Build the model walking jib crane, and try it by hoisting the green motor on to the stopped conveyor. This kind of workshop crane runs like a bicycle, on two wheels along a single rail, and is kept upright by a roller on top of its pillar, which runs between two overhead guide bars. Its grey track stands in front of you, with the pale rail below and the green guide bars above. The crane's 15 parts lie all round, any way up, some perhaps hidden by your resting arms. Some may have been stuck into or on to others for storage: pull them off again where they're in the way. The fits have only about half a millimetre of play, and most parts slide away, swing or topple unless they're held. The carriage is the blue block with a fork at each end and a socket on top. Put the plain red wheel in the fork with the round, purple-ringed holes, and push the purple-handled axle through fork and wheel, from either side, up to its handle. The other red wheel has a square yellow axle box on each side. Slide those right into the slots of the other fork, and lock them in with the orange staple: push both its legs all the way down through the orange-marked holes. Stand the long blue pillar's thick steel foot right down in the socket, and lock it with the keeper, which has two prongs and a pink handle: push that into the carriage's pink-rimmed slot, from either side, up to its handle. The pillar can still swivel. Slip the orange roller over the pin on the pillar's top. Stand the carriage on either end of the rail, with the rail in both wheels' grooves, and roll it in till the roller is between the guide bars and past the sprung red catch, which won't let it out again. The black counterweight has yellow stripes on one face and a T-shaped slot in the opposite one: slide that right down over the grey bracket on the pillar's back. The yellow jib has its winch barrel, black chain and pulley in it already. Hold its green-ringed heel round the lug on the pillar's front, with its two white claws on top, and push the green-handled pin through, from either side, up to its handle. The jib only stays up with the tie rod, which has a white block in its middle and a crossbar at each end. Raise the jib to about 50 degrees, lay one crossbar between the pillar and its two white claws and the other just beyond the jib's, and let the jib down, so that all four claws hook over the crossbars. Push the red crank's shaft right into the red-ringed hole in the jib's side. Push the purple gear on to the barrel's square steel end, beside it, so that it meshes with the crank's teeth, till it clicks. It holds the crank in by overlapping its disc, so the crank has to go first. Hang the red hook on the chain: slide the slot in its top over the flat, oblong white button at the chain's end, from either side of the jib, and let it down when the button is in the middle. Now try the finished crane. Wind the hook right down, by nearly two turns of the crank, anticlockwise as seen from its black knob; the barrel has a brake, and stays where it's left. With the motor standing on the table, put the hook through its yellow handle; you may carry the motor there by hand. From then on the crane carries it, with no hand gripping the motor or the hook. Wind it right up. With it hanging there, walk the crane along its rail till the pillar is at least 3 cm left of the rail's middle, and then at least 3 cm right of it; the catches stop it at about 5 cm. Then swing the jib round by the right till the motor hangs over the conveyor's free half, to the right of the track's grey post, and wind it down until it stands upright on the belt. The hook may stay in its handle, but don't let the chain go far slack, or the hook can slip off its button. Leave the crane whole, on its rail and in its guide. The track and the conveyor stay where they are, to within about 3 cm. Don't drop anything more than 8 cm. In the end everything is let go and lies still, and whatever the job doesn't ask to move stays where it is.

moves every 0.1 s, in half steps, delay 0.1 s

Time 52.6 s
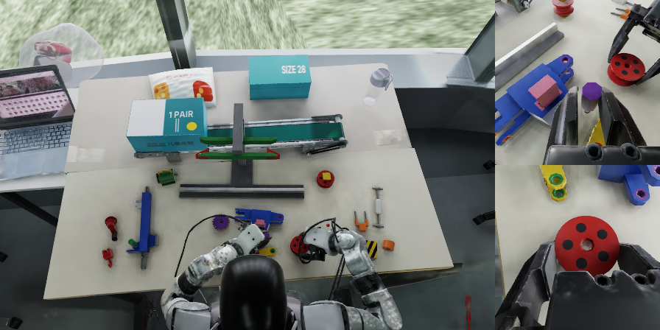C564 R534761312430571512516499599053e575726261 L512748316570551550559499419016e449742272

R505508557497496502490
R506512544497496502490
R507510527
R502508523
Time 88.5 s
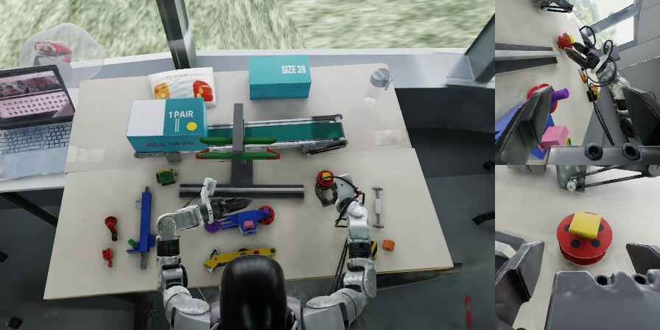C564 R559759361472550582595501532079e566729279 L497733337592521534533412465067e446734283

L495502503
L497502502
L497500502
L497502502
L497502502
L497502502
R497506509498504501500 L497502502
R492512520498506501500 L497502502
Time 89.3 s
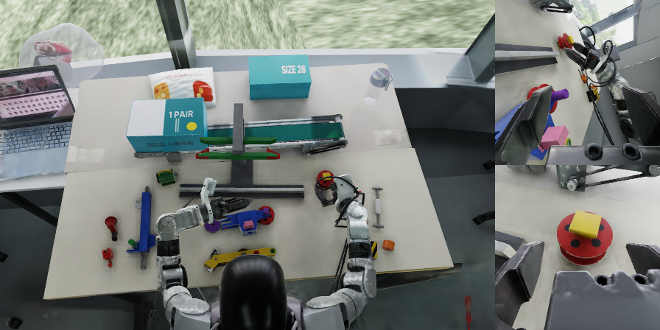C564 R559759361472550582595501532079e565729279 L497733337591521534533412465067e446734283

R494510519 L497502502
R498508518 L497502502
R498506518 L497502502
R495506518 L497502502
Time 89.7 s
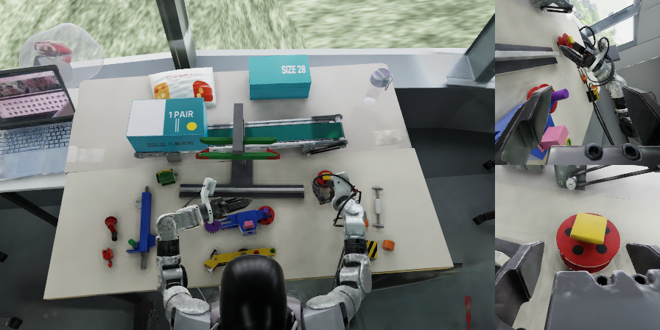C564 R558761364473550582596502530079e563729282 L497733337591521534533412465067e445734283

R496506515 L497502502
R496504512 L497502502
R495502511 L497502502
R497500507500500500460
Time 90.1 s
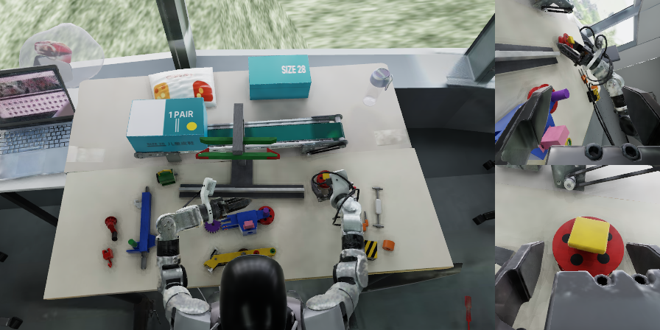C564 R558763366474551582596502529079e561728285 L497733337591521534534412465067e445734283

R496498505501500502460
R496496505503498501460
R496494505503498501460
R495494503500500500460
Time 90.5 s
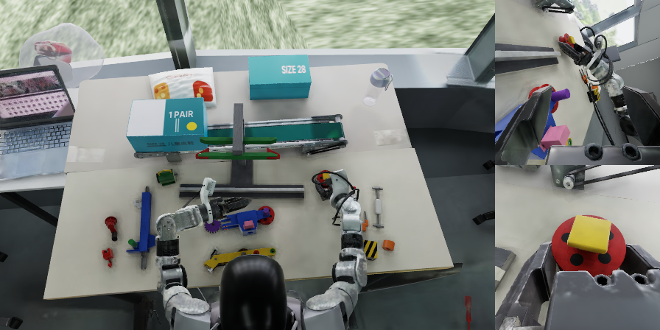C564 R558763366474550582596502529054e561728285 L496734337591522535534412466067e445734283

R495494503500500500460
R495488503
R498482504
R498482504
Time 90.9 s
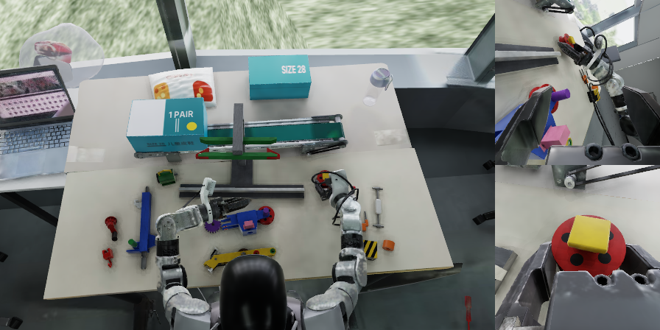C564 R557763366473551582596503529054e561728285 L496734337591522535534412466067e445734283

R502486503
R502492503
R502490503
R502492503
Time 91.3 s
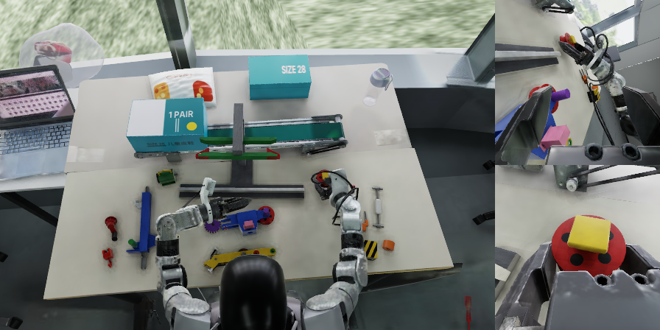C564 R557762366474551582595502530054e561728285 L496734337591522535534412466067e445734283

R501490504
R501490504
R501490504
R501490504
R501490504
R501490504
R501490504
R501490504
R501490504
R501492504
R499494503
R499494503
R499494503
R499496503
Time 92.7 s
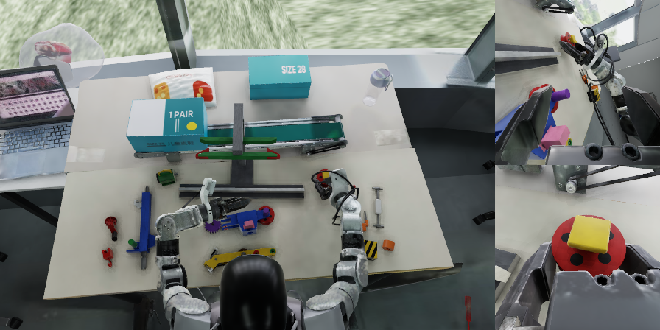C564 R557762366473551582596502529054e561728285 L496734337591522535534412466067e445734283

R501496502
R501496502
R501496502
R501496502
R499496503
R499496503
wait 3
R491474497503496501490 L503500501
R483450493506490501490
R456446482514478503490 L506500501
R436460471515468504490 L506502501
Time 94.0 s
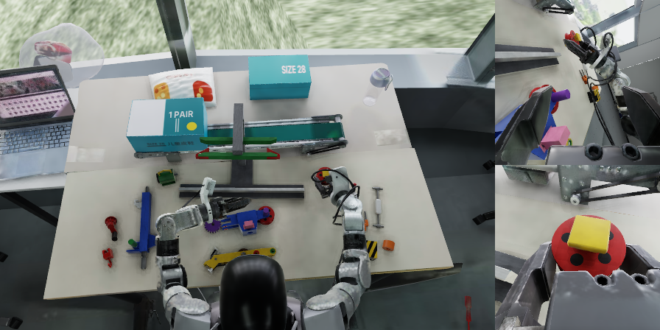C564 R555756366471548582594501533054e563728284 L496734337591522535534413466067e445734283

R448476478512474504490 L507502500
R446476479515472504490 L508502502
R437482473518468505490 L510502500
R424480465521462505490 L510504500
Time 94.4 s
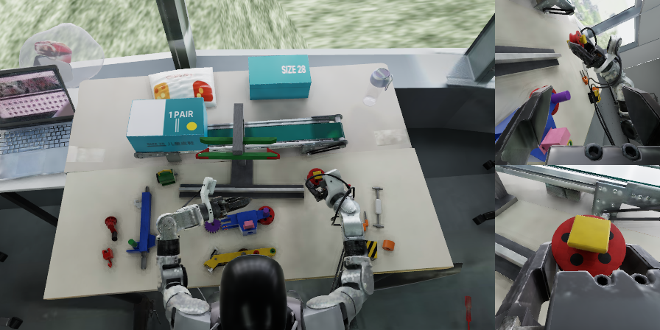C564 R546751362456541580588500548054e564729280 L497733338591522535534413465067e446734284

R417476465522460504490 L510504500
R416476463522458504490 L511504502
R418480462522458504490 L513504501
R447490473514474503490 L510504500
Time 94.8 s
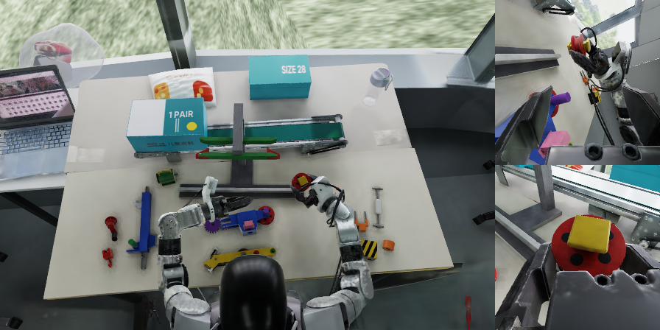C564 R531746356434527570572494570054e564731278 L498734338591522535534413466067e446734284

R449492472514474503490 L510502500
R438490467516468501490 L511502502
R424486460521462502490 L513504501
R422484461521460502490 L514506503
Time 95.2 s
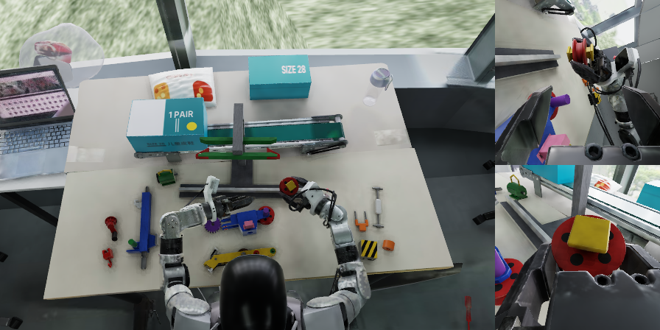C564 R522744352424520561560489579054e562733278 L499734339591522535534413465067e447734284

R449490475514474503490 L510504500
R455492478511478502490 L510502500
R457494476510478500490 L510502500
R451492475513476501490 L510502500
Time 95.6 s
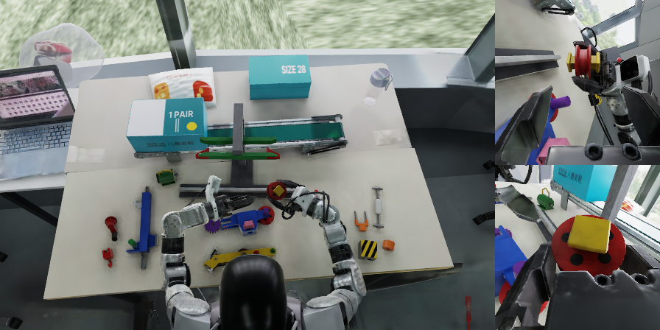C564 R513741348414514549546482587054e560734279 L500734339591522535534413466067e448734285

R466496482508482502490 L507504500
R471498483506486501490 L509502499
R474500487506488501490 L509502499
R474498487506488501490 L509500499
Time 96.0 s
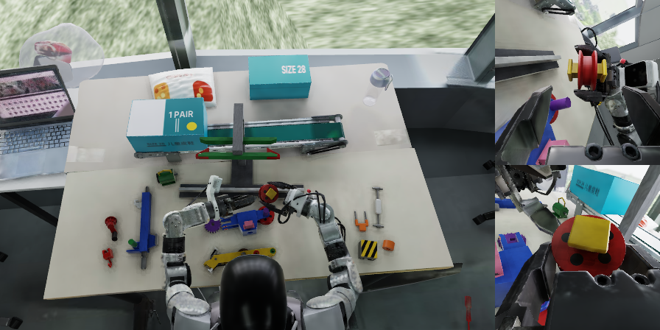C564 R506739345409510540536477590053e558734281 L501735339591522535534413466067e448734285

R478498489506488501490 L506500498
R480500489503490501490 L506502498
R478500489503490501490 L506502498
R478500489503490501490 L506502498
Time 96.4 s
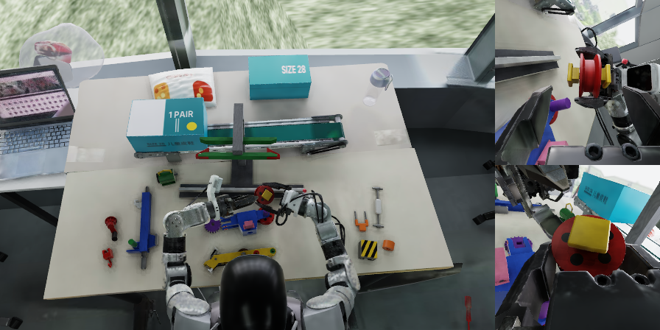C564 R504738344407509535532474591053e557734282 L501735340591522535534413466067e448734285

R482502491503492501490 L508502497
R488504494 L508500497
R491504494 L506500498
R492504496 L506500498
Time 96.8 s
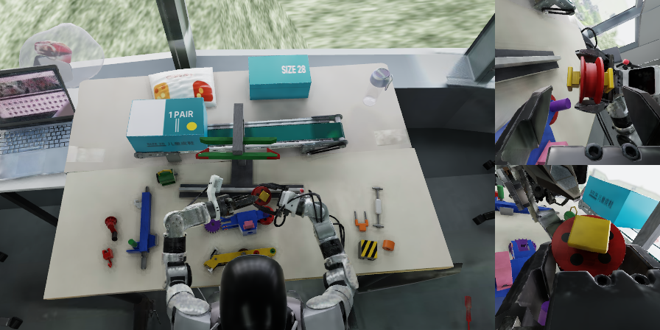C564 R502738343406508532529473592053e556734282 L501735340591522536535413466067e448734285

R492504496 L506500498
R493502497 L506500498
R493502497 L506500498
R495502496 L505500497
R495504496 L505502497
R495504496 L505502497
R495504496 L505502497
R495504496 L505502497
R495504496 L505502497
R496504498 L505502497
R498504497 L505502497
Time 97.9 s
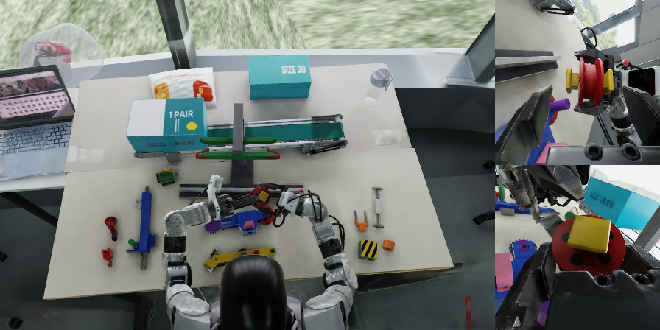C564 R501738342405508531528473592053e556734282 L501735340591522535534413466067e449734285

L505502497
L503502498
L503502498
L503502498
L503502498
L503502498
L503500498
L503502498
L503502498
L503500498
L503500498
L517504500501506502500
L527506501503508501500
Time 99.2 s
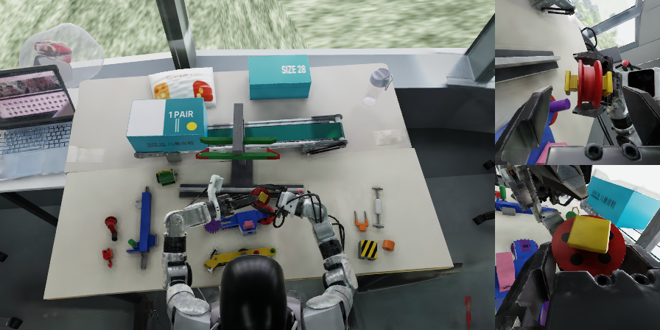C564 R501738342405508531528473592053e556734282 L502735340591522535534413465067e449734285

L528510502502508503500
L524510503
L522506504
L521506505
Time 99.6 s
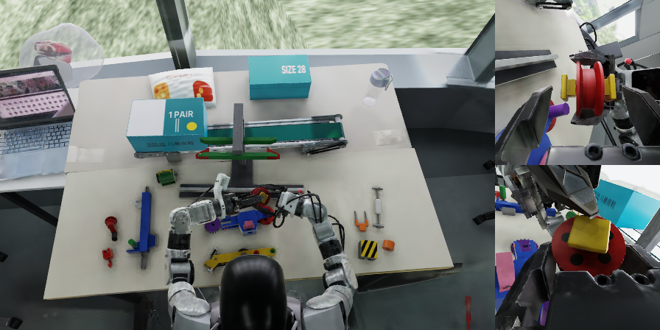C564 R501738342405508531528473592053e556734282 L506736340592523532534414463067e450733287

L519506506
L518504505
L514502503
L511502502
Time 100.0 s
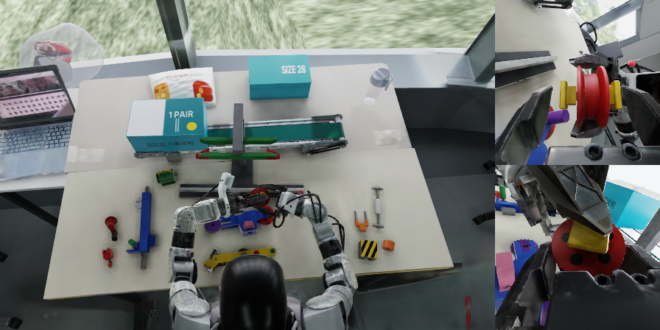C564 R501738342405508531528473592053e556734282 L508737341592523532534414463067e452733288

L511502502
L510500500501502497460
L506500498501502497460
L506500498500500500460
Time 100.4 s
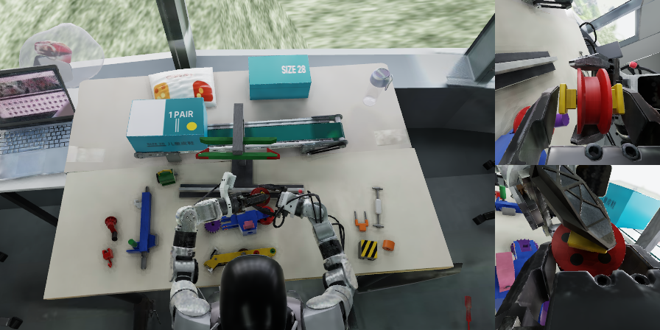C564 R501738342405508531528473592053e556734282 L509737342592522532534413463052e453733288

L505498497500502500460
L505498497500502500460
L505498497500502500460
L505498497
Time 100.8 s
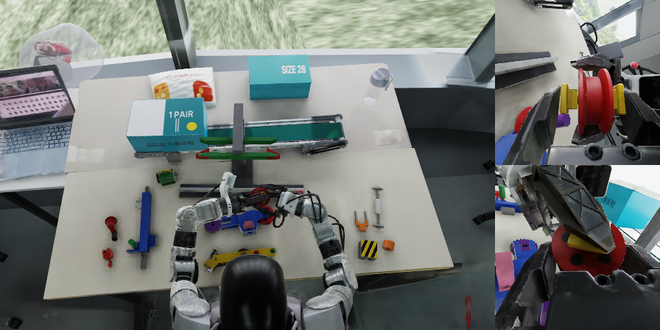C564 R501738342405508531528473592053e556734282 L509737342592523532534414463050e453733288

L505498497
L505498497
L505496497
L505496497
L505496497
L505496497
L505496497
